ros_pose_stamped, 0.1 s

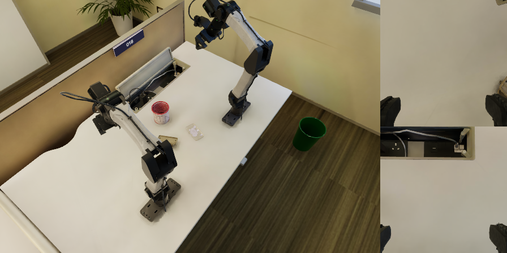R 272 -355 316, 48 1 -88, 0 -100 -1, 81. L 282 254 272, 41 -11 -90, -28 -96 -1, 69. Camera -343 553 1095, 36 -47 -81, -79 -61 0
right_pose: {position: {x: 0.2725, y: -0.3549, z: 0.3157}, orientation: {x: -0.969, y: 0.001, z: -0.245, w: 0.007}}
right_gripper: {position: 0.0812}
left_pose: {position: {x: 0.2822, y: 0.2535, z: 0.2720}, orientation: {x: 0.966, y: -0.139, z: 0.218, w: 0.026}}
left_gripper: {position: 0.0689}

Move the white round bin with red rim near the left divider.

left_pose: {position: {x: 0.2841, y: 0.2228, z: 0.2610}, orientation: {x: 0.961, y: -0.170, z: 0.218, w: 0.032}}
left_gripper: {position: 0.0652}
